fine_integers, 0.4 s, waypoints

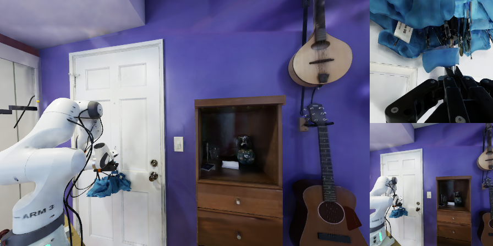R 460 485 -139, 46 44 -77, -67 74 2, 7. Camera -59 -650 289, 83 55 -1, 55 -83 -1
45998,48452,-13912,-8914,23196,3437,728

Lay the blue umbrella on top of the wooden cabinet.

43766,45332,-9534,-8952,23287,3408,7
